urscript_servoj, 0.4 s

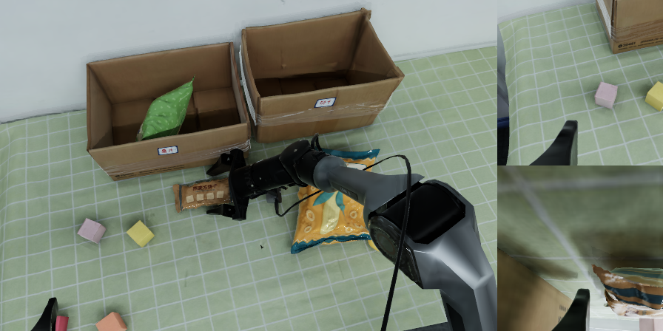R joints 25 138 -86 77 39 55, 419 29 23, 13 74 -66, -99 12 -7, 79. L joints -2 31 -29 0 38 7, 209 286 268, 80 -4 -60, -14 -98 -11, 89. Camera 135 4 755, 41 -7 -91, -16 -99 0
servoj([0.4292, 2.4063, -1.4937, 1.3505, 0.6881, 0.9647]) # right
rq_move(53) # right
servoj([-0.0351, 0.5408, -0.5040, 0.0029, 0.6611, 0.1201]) # left
rq_move(28) # left

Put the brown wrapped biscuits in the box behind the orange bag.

servoj([0.4291, 2.4059, -1.4963, 1.3361, 0.6781, 0.9752]) # right
rq_move(92) # right
rq_move(25) # left
